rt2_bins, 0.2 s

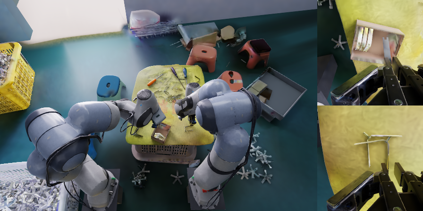R 369 -265 33, -23 -9 -97, 97 8 -24, 18. L 318 -33 158, 6 -18 -98, 98 -16 9, 10. Camera -190 -26 1188, 52 -1 -85, -2 -100 0

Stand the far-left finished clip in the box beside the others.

0 127 128 125 128 128 128 200 128 128 128 128 128 128 235
